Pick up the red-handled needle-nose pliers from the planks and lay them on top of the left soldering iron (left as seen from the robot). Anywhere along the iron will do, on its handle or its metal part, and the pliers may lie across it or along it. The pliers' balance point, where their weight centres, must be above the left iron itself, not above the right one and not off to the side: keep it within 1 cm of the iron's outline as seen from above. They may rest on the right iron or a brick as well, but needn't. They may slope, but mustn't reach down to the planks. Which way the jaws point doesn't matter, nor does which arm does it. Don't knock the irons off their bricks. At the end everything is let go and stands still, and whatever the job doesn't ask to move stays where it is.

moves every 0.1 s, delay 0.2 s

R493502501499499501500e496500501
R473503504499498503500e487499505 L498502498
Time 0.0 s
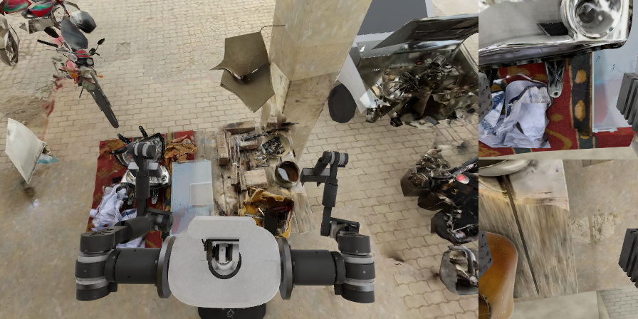C559 R604805395501600501600499498080e612785328 L386794395498600497600502499080e396782337

R444507505497495505500e473498509 L498502497
R417509504495492506500e459495513 L499501498
R395506500494490507500e448492515 L499501498
R378500493494487506500e440487516 L499502498
R370494484494485504500e436482515
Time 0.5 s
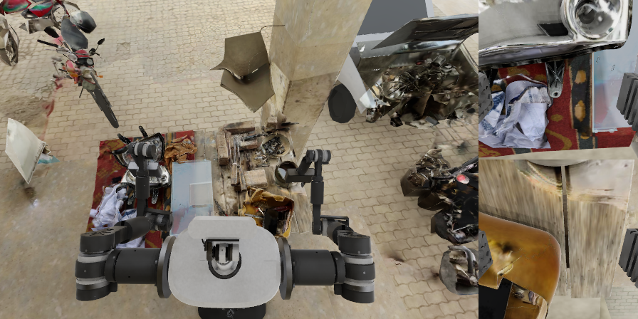C559 R572811395493599492599507509080e596783331 L386794395498600497600502499080e396782337

R369487474496484502500e434477513
R376481466498484500500e434474509
R388479460501484498500e438471506
R402478458503485496500e444470503
R420479460504487495500e450470501
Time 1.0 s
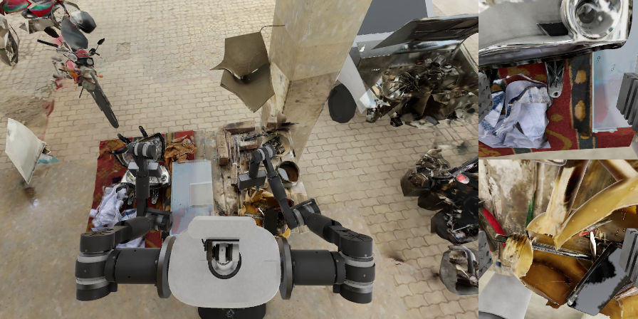C559 R508806380496598483593510534080e566773336 L386794395498600497600502499080e396782337

R439481467505490496500e460474500
R457486475505493497500e472480499
R475491486504496498500e483487499
R491495496e493494500
R498498501
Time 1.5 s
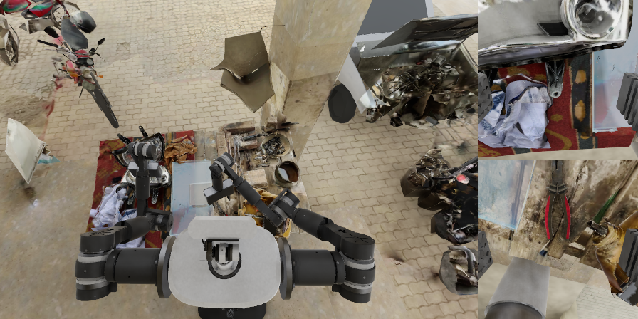C559 R481799365505599489587501549080e547763336 L386794395498600497600502499080e396782337

R501499502
R501499502
R501499503
R501499503
hold
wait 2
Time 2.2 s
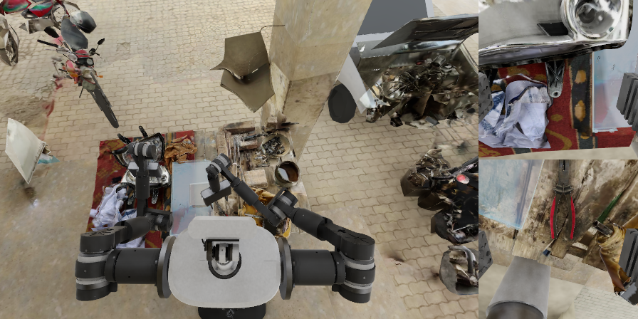C559 R479798364505599491587500550080e545763334 L386794395498600497600502499080e396782337

hold
R499510502e499504496
R497537506500501501500e499514485
R498567506499502501500e498526471
R504584499e498531462
R509581491498499499500e498528462
R508556487e499519473
R503524491e499508488
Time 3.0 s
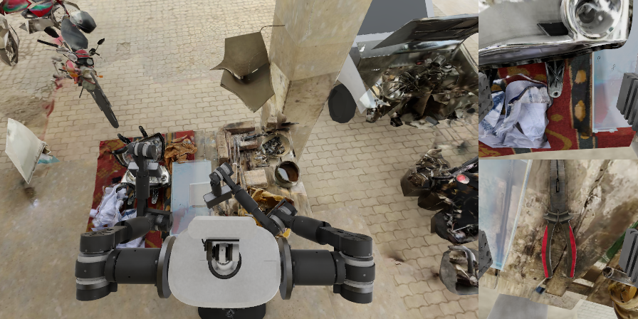C559 R479825369504600493588500548080e545770326 L386794395498600497600502499080e396782337

R501506497
R500501499
hold
hold
R499505500500500499478
R499511499500499499478
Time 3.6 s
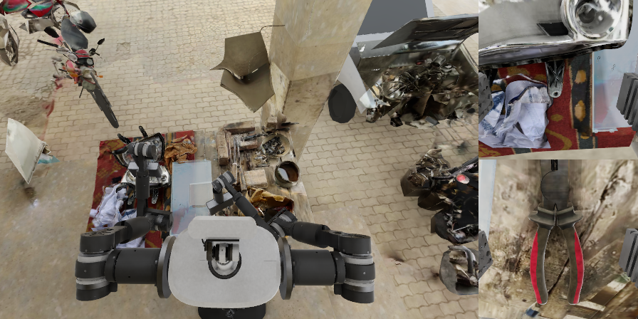C559 R481836365505599490587500548080e545774320 L386794395498600497600502499080e396782337

R499514499500499500491
R499513499e508498510
R500511499e509497513
R504510503
R502506501
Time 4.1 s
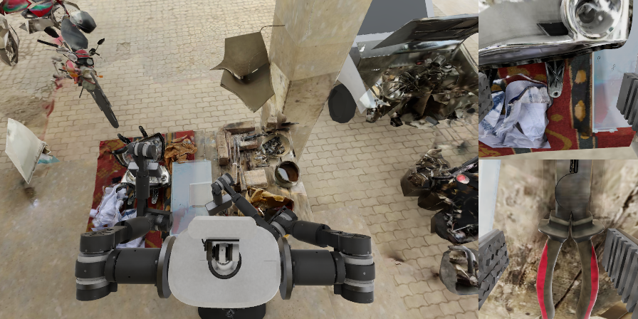C559 R480841365505599490587501549059e546774322 L386794395498600497600502499080e396782337

R501504500
R500504500e505496510
R500502499500500499460e505496510
R503500503500499499460
R500500501500500500460
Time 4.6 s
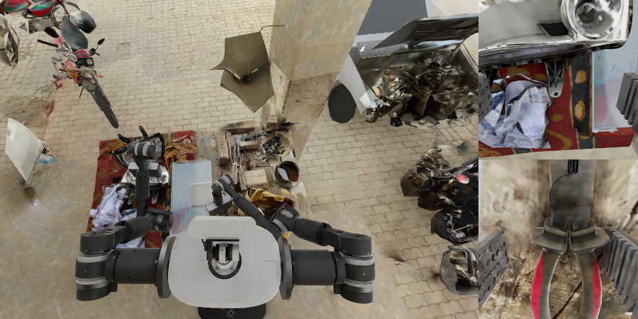C559 R480844365505599490587501549051e548774324 L386794395498600497600502499080e396782337

R500501500500500500460
R500500499500500500460
R500500500500500500460
R500494500
R500488500
R495488501
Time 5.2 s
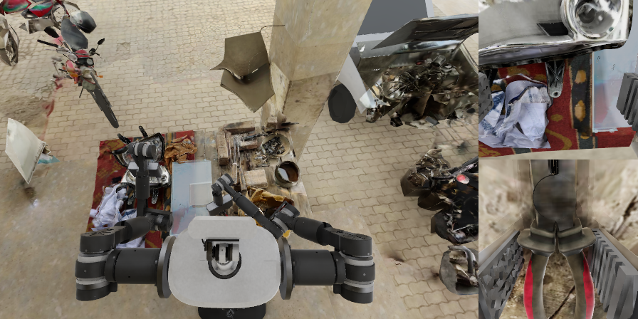C559 R481844365506599490587500550040e548773326 L386794395498600497600502499080e396782337

R490490501
R488491500e495488511
R492492500e500490513
R499494503
R500497501
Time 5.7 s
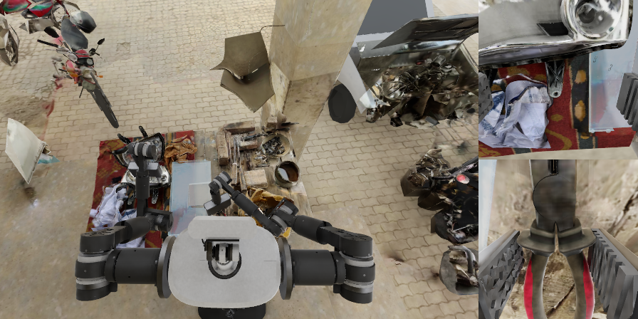C559 R478839365506599490587500549040e548770328 L386794395498600497600502499080e396782337

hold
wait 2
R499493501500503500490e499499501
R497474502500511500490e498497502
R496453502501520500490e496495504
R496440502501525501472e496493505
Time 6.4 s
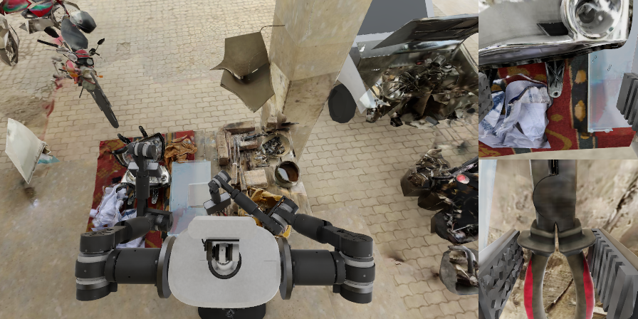C559 R478836365507599490589499545034e547769330 L386794395498600497600502499080e396782337

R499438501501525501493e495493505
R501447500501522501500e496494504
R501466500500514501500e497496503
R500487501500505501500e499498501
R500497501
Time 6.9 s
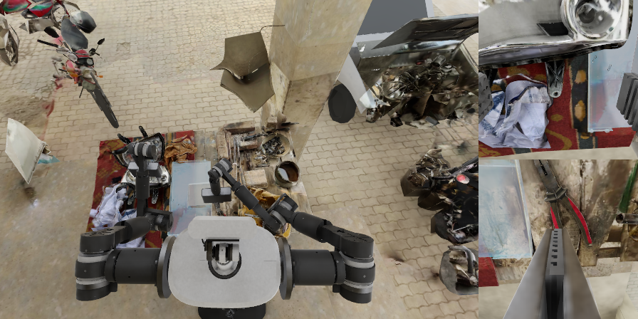C559 R478809365502599489600499505000e546766332 L386794395498600497600502499080e396782337

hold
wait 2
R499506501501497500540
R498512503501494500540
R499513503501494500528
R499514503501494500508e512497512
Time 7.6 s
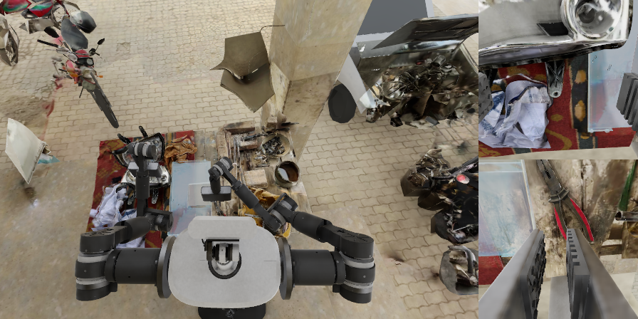C559 R477807366501600490600500505023e546765332 L386794395498600497600502499080e396782337

R499514503501494500500e513496514
R503509506502496499500
R501509504502496500500
R499512503501494500500
R499514503501494500500e508497508
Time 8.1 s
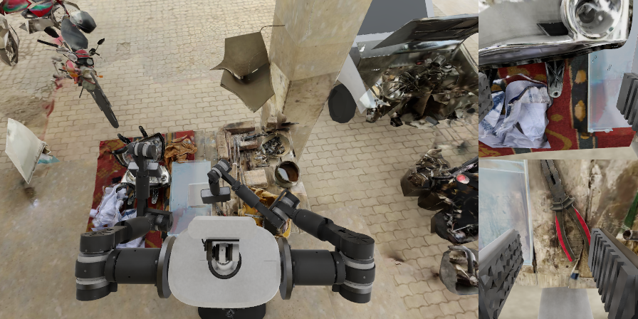C559 R476814367501600493599500516041e549764336 L386794395498600497600502499080e396782337

R499514503501494500500e509496510
R502514506502494500500
R501509503501496500500
R500509502501496500500
R499511503501495500500
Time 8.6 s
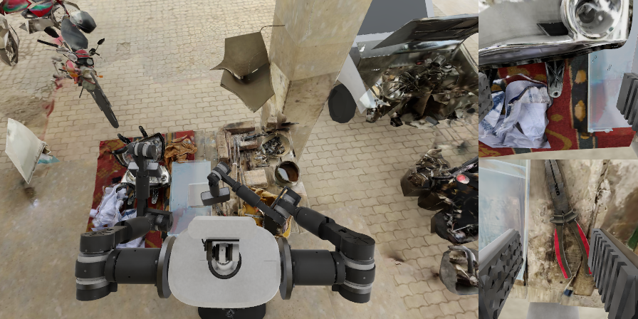C559 R475820369501600494597501526041e551764338 L386794395498600497600502499080e396782337

R499512502501495500500e504496506
R499512502501495500500e505496507
R501510505502495500500
R500509503501496500500
R500508501501497500500
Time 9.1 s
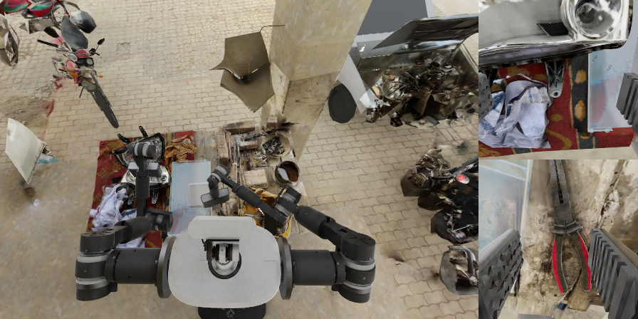C559 R474826370500600496594501534041e553763340 L386794395498600497600502499080e396782337

R500507501501497500500
R500506501500497500500
R500506501500497500500e502495505
R499506502e502495506
R501505504501498499500
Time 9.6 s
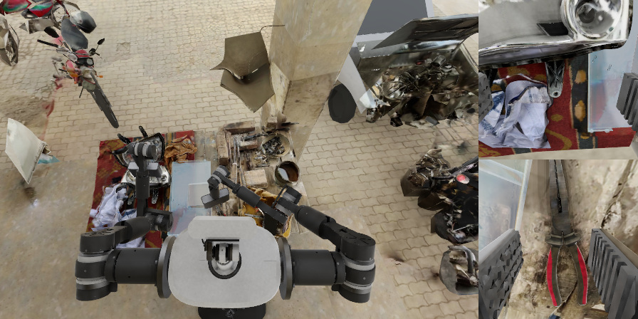C559 R474830370500600497591501541041e553763340 L386794395498600497600502499080e396782337

R500504502501497500500
R499504501
R500504500500498500500
R500503500
R500503501
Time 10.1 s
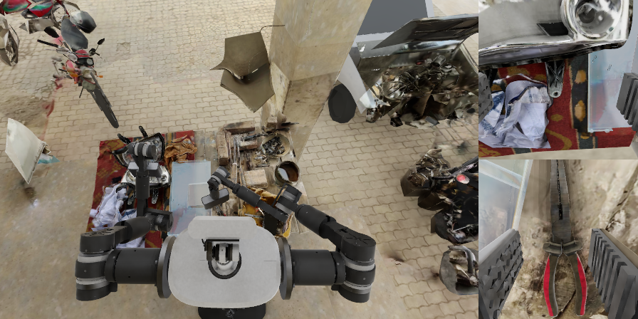C559 R474832372500600498590500544041e554762341 L386794395498600497600502499080e396782337

R500503501501499500500
R500502500
R500502500500498500500e502496504
R499503501e502495505
R501502503
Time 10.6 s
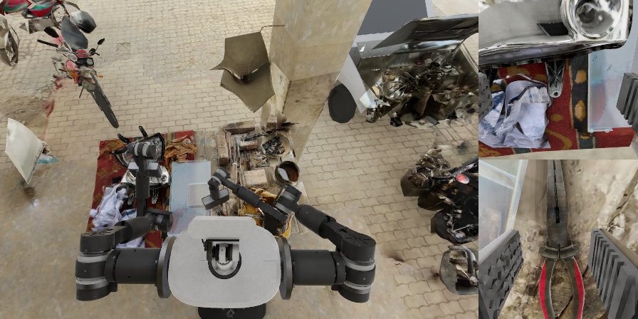C559 R474834371500600498589501546041e554762341 L386794395498600497600502499080e396782337

R500502501501499500500
R500502500
R500502500500498500500
R500502500
R499502500
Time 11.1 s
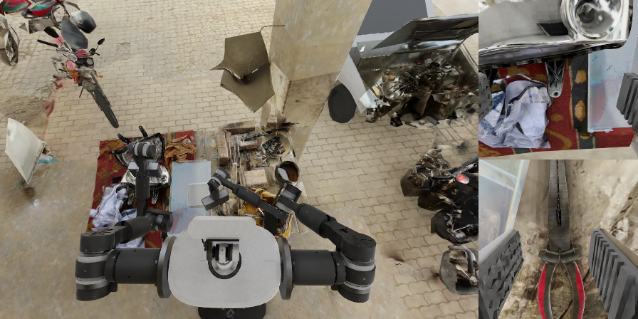C559 R474835372500600500588500547041e554761342 L386794395498600497600502499080e396782337

R500502501
hold
hold
hold
hold
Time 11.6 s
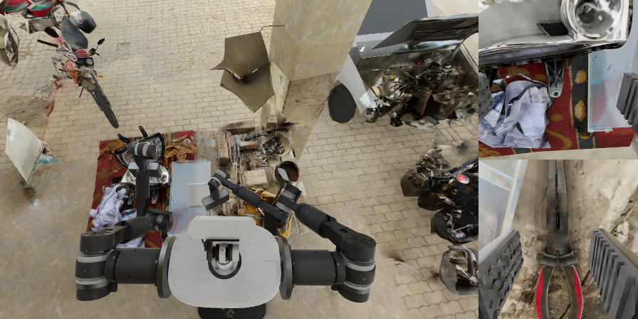C559 R474836373501600500588500548041e554761342 L386794395498600497600502499080e396782337

R500505500500499500488
R500510500500498500488
R501510500
R501509499
R500508499
R501508500
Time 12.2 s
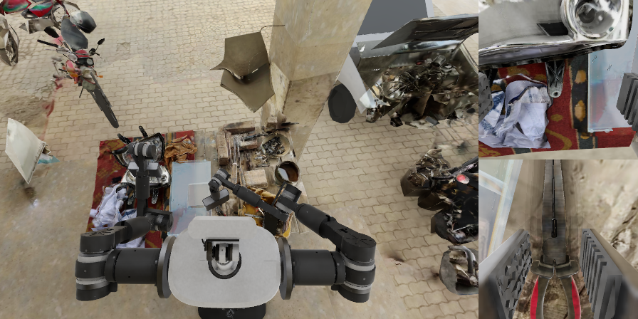C559 R474839374500600500587500549030e554761342 L386794395498600497600502499080e396782337

R501507500
R500506499
R500506499
R500505500
R500504500
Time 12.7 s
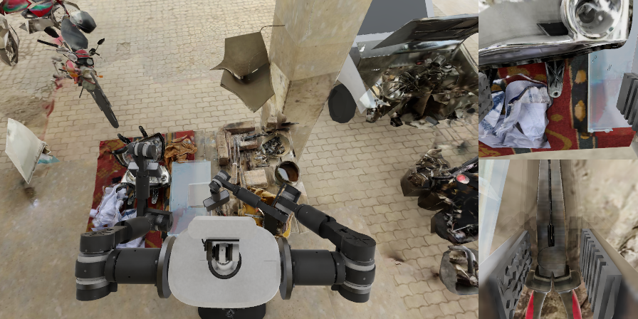C559 R475843374500600500587500549030e554762341 L386794395498600497600502499080e396782337

R500503500
R500503499
R499503500
R499502500
R500501499501499500470
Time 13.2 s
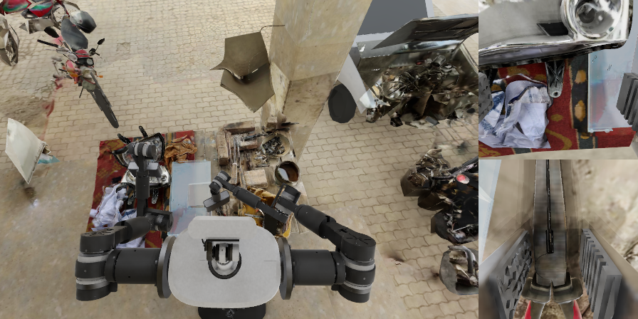C559 R475844374501600500587500549030e553762340 L386794395498600497600502499080e396782337

R500500500501499500470
R500500500500500500482
R500500500500500500482
R500500500500500500482
R501494500
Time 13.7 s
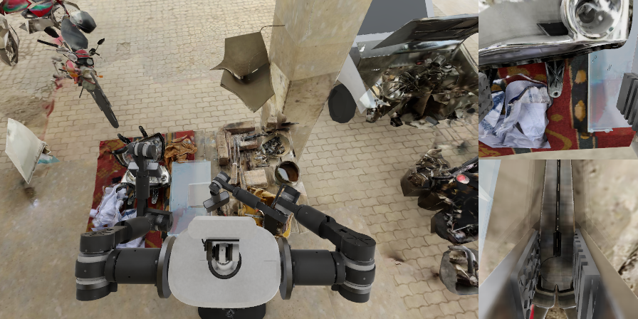C559 R474845373501600501587499550018e553763340 L386794395498600497600502499080e396782337

R502488500
R501492500
R501498501
hold
hold
hold
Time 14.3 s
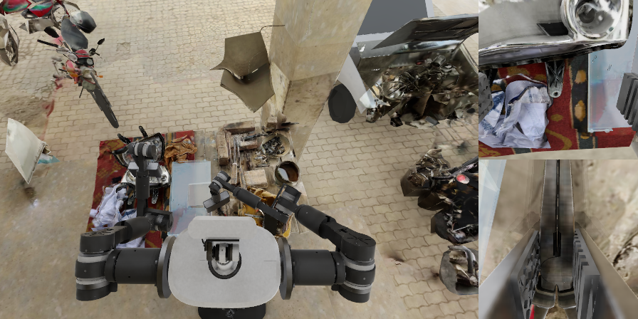C559 R475843373501600500586499550018e553763340 L386794395498600497600502499080e396782337

R497490499500504500490e498501498
R492465496500513501490e493503494
R491440496500523501490e488504489
R496428500500529501490e484504486
R503434502499530502490e485504487
R505457501499521502490e490503491
R502483500500508501490e496502496
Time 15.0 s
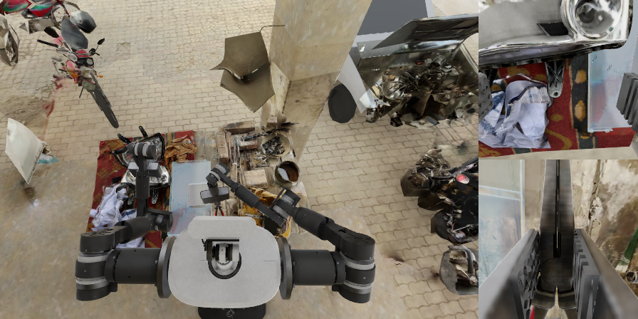C559 R476815373502600500600498509018e549764337 L386794395498600497600502499080e396782337

R500497499
hold
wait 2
R501499504500502501490e500500501
R502498513500509501490e499498502
R505497526501519501490e497495503
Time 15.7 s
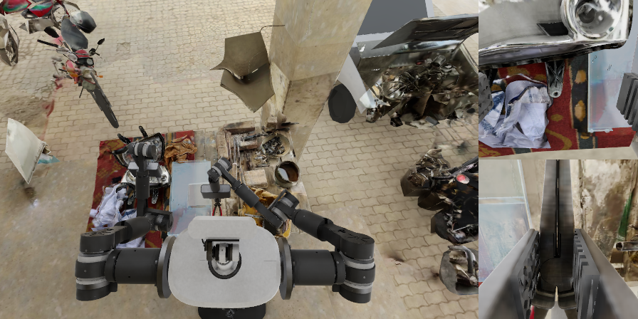C559 R476810373501600500600499502018e547764335 L386794395498600497600502499080e396782337

R509495536501527502490e496493505
R513495543500533503490e496492506
R518496548500537503490e495490508
R522497549500540502490e495489509
R526499547499542502490e495488509
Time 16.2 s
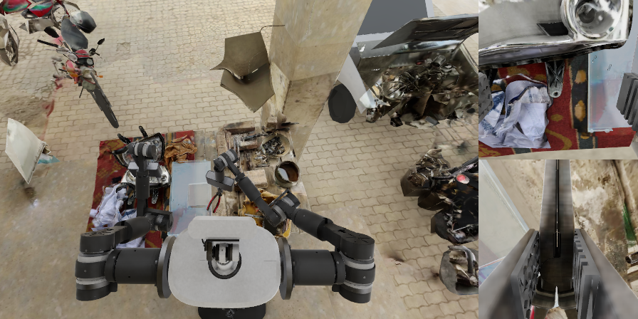C559 R482809393498600502587503450018e546761337 L386794395498600497600502499080e396782337

R528501543498541502490e496488509
R528503537497539502490e496488509
R527504531497536501490e497489509
R525506525497531501490e498490508
R521505519498525501490e499493506
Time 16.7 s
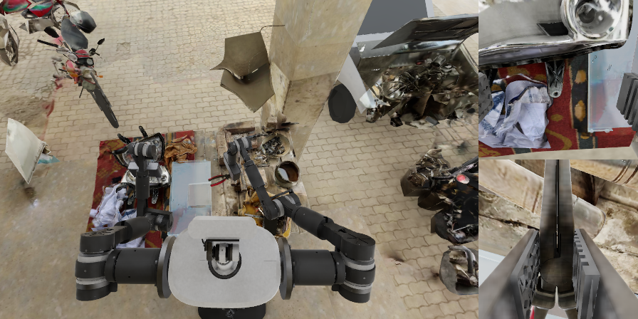C559 R497810414498600501528502404018e544756342 L386794395498600497600502499080e396782337

R515504512498519501490e499494504
R508503507499511500490e499496503
R503501503499504500490e499498501
hold
hold
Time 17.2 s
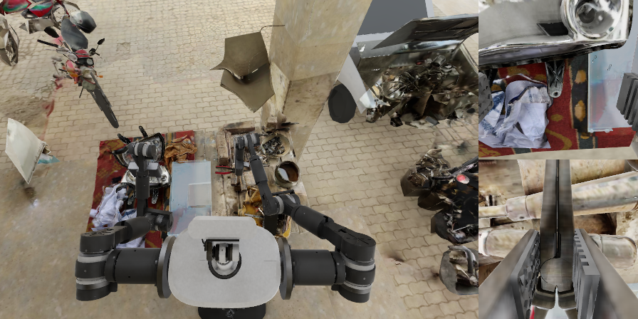C559 R504812420498600500499500400018e543753344 L386794395498600497600502499080e396782337

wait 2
R504503499
R509507498
R512509497e519516501
R512509497e524516503
R515509500
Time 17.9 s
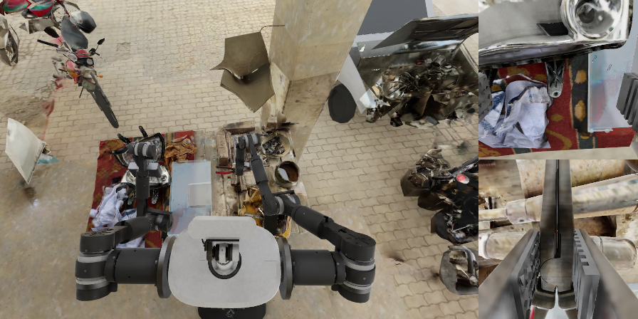C559 R505813419496600499500499400018e545754344 L386794395498600497600502499080e396782337

R511507499
R508506498e517509502
R504507499e518507505
R506508502
R503505501
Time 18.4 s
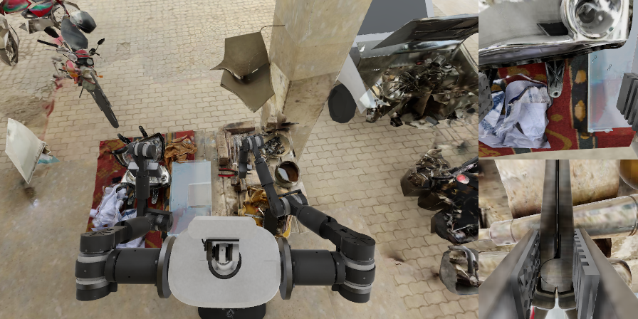C559 R510818418497600498500498400018e553759345 L386794395498600497600502499080e396782337

R501503500
R500504500e512501505
R500502500501500500514e512501505
R505501502501499499514
R502502500500500500508
